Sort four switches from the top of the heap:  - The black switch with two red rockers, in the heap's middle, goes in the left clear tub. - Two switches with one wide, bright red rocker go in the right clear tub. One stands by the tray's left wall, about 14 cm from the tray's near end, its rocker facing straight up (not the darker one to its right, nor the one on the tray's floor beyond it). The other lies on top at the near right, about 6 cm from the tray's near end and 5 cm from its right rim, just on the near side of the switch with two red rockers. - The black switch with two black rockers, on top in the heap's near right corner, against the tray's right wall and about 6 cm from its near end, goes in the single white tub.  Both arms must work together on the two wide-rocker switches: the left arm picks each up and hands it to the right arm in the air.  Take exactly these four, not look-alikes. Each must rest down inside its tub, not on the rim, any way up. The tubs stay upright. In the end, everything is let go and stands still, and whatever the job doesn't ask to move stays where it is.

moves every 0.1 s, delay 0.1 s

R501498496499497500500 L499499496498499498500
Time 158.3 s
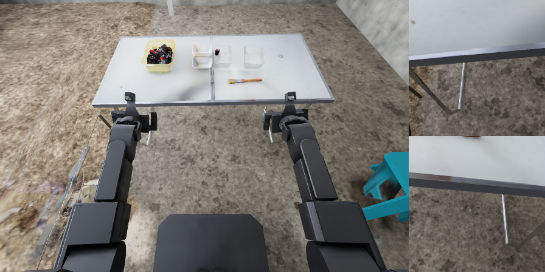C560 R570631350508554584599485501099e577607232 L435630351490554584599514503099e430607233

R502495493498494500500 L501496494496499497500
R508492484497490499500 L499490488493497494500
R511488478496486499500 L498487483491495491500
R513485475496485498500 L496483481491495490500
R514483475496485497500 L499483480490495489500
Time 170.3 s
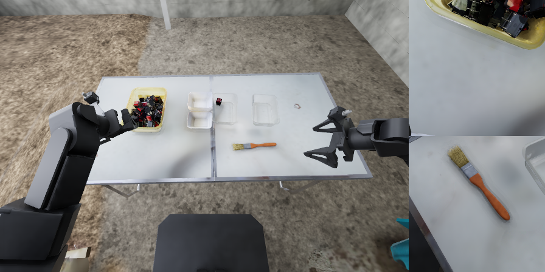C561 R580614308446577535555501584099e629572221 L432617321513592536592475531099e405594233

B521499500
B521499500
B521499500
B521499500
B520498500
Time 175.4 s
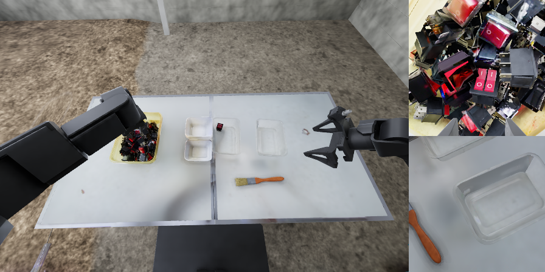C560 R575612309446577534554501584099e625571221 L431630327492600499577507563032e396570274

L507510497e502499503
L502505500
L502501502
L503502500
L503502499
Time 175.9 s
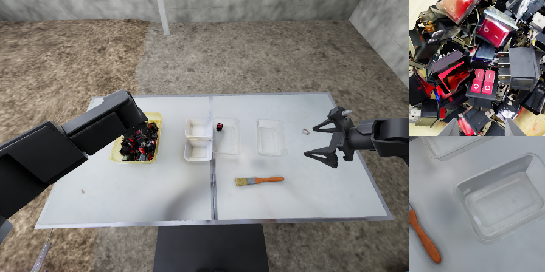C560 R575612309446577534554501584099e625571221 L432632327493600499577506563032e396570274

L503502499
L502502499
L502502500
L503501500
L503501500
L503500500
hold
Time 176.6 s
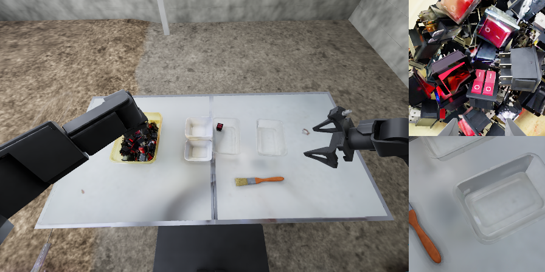C560 R575612309446577534554501584099e625571221 L432633327493600498577506563032e396570274

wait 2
L501504498501501500500
L501507497501502499500
L501508495
L500509495
L500507498
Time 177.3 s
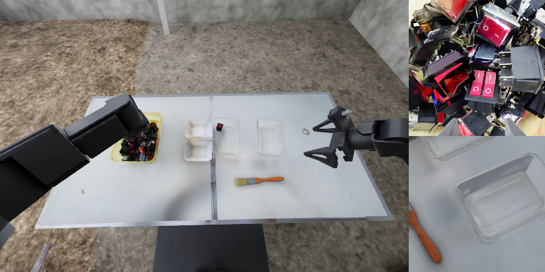C560 R575612309446577534554501584099e625571221 L433635326493600499579506561032e397571273

L499506499
L498507498
L497507498
L498506497e499500499
L498505497e499499500
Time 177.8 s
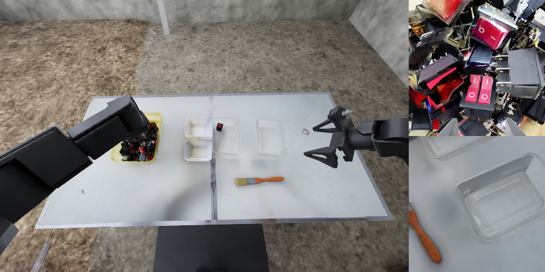C560 R575612309446577534554501584099e625571221 L434637326495600499579505561032e398573272

L495501500
L494500500
L494500500
L494500500
L495500500
L497501500
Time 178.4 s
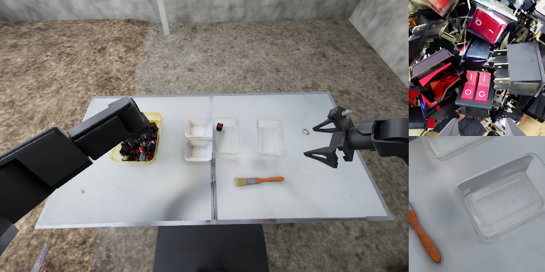C560 R575612309446577534554501584099e625571221 L434638326496600499579504562032e398573272

L497501500
L498500500
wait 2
L496501500500501501500
L494501500499501502500
L493502499
L494502502
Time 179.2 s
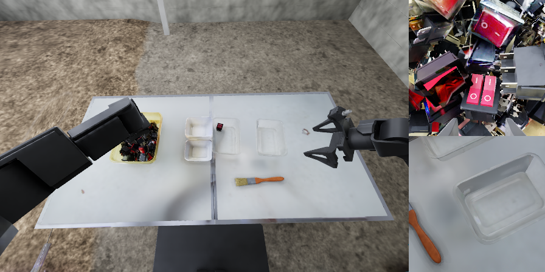C560 R575612309446577534554501584099e625571221 L433639325494600498579506561032e397572272

L497501503
L498502502
L499502502
L501503501
L502503501
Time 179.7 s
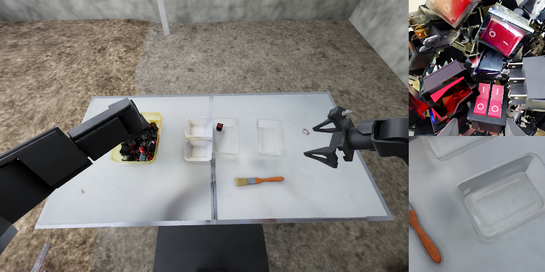C560 R575612309446577534554501584099e625571221 L432640326492600498579507561032e397572272

L501502500
L502502499
L502501499
L502501499
L502501500
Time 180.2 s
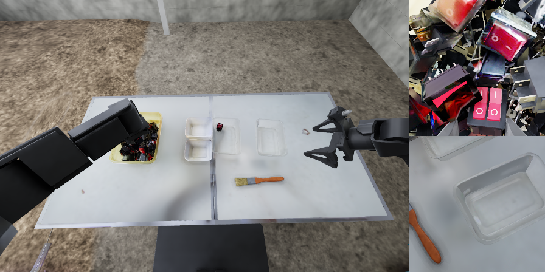C560 R575612309446577534554501584099e625571221 L431640326492600498579508561032e397572272

L503501499
L502501500
L503501500
L503501500
L503500500
hold
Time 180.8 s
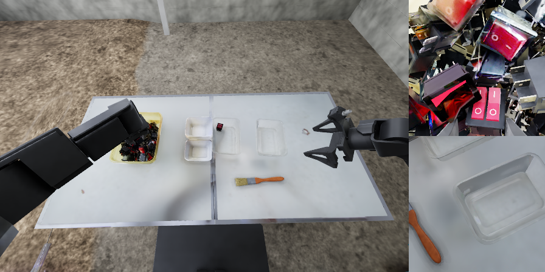C560 R575612309446577534554501584099e625571221 L431641326493600498579507561032e398573272

hold
hold
L500500500501500500495
L500500500501500500495
L501500499500500499494
L501500499500500500494
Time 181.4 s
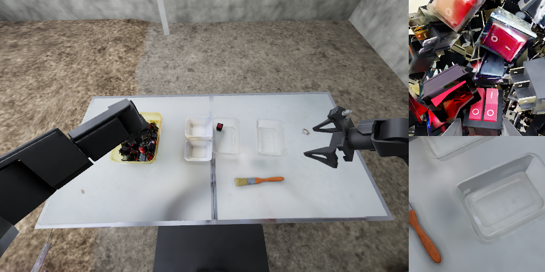C560 R575612309446577534554501584099e625571221 L431641326493600498578507562026e398573272

L500500500500500500494
L501500500500501500494
L500500500500500500495
L500500500500500500507
hold
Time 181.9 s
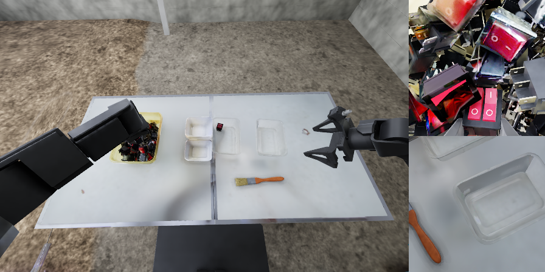C560 R575612309446577534554501584099e625571221 L431641326493600498578507562025e398573272

hold
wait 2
L501494498
L502487496
L503481497
L499479499
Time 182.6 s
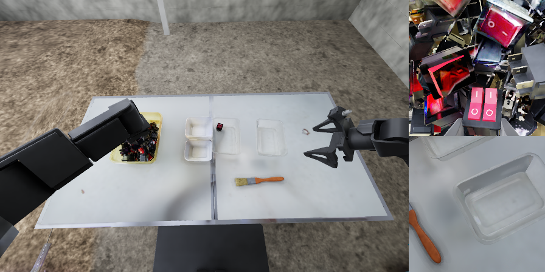C560 R575612309446577534554501584099e625571221 L433639324494600497578506562025e397572272

L497471501
L497463503
L510466507504507501500
L523474508505513500500
L522486502503511500500
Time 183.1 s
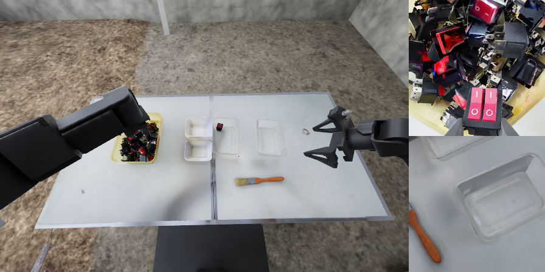C560 R575612309446577534554501584099e625571221 L437626324494600499581505558025e395565277

L526493503503512500500
L534497505504515499500e513496515
L533498505504514498500e513497515
L532496504503514498500
L532497505503514499500
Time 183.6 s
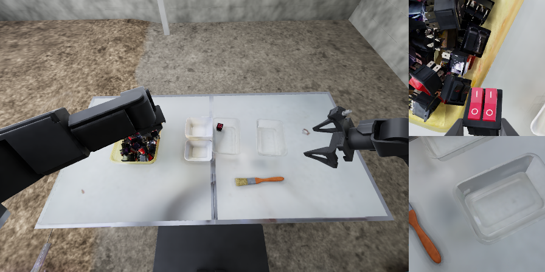C560 R575612309446577534554501584099e625571221 L451625324497600504592501540025e400564283

L531497504503513499500
L532497505504513499500
L532498506504515499500
L530498505503513499500
L530497506504512499500
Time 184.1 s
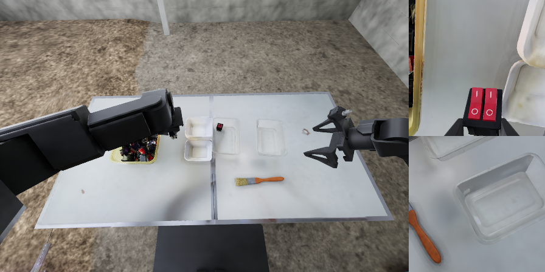C560 R575612309446577534554501584099e625571221 L468625325502600508599496517025e407565288

L530499507505514499500
L527499506503512500500
L527500506503511500500
L529499509504513500500
L525500507503511500500
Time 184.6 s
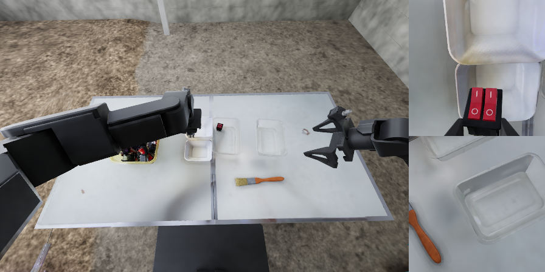C560 R575612309446577534554501584099e625571221 L483625326509599511599492493025e415566292

L527500507504511500500
L529500508505513500500
L526500506503512500500
L527502507503511500500
L527507509504512500500
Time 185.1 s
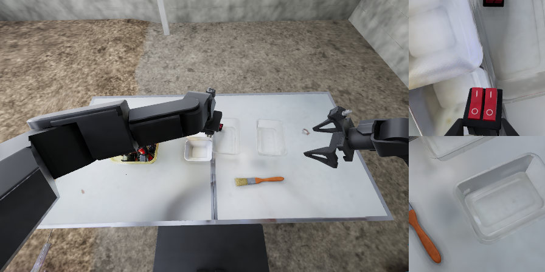C560 R575612309446577534554501584099e625571221 L500626327515598514594489469025e425566296

L525508508504511500500
L519512507503509500500
L513515508503506501500
L509517506502504502500
L510514503501505501500
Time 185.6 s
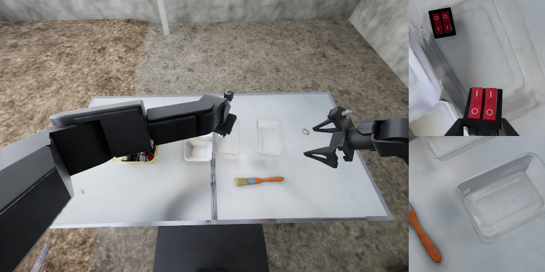C560 R575612309446577534554501584099e625571221 L511630329520597516588489454025e432567298

L506514502500504501500e509508497
L502512501e506507496
L502511500500500501500
L503506503501501500500
L503507503501502501500
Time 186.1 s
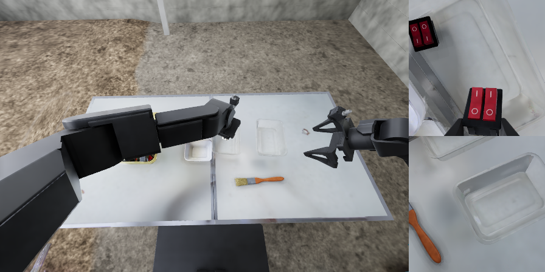C560 R575612309446577534554501584099e625571221 L515635329521597515585490448025e436569297

L502508502
L503508502500501501500
L502508501
L499507500
L497505499
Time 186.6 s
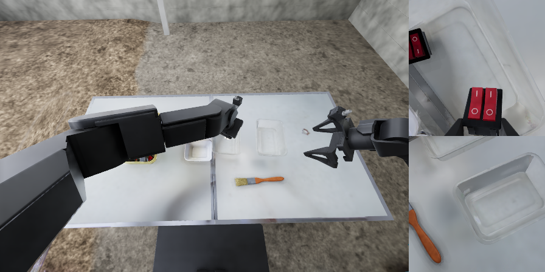C560 R575612309446577534554501584099e625571221 L517636330522596516584490447025e438570297

L498504499
L498504499
L498504499
L498503500
hold
hold
